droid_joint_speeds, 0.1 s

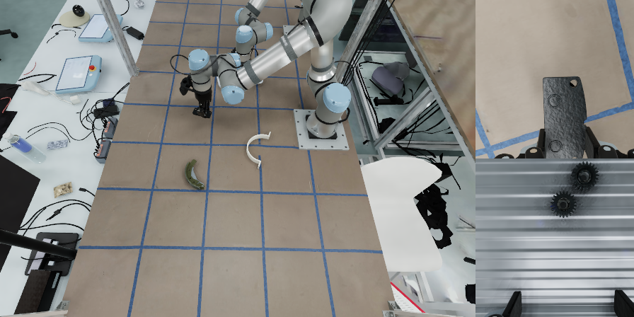R joints 125 -61 107 -138 -91 113, 405 67 6, 0 -1 -100, -98 -20 0, 88. L joints -79 -110 -106 -54 90 27, 577 358 91, -1 0 -100, -28 -96 0, 40. Camera 453 1113 1007, -3 -49 -87, -100 -1 4

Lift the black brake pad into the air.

[0.00, 0.00, 0.00, 0.00, 0.00, 0.00, 0.00, 0.03, 0.03, -0.03, 0.02, -0.08, 0.07, 1.00]
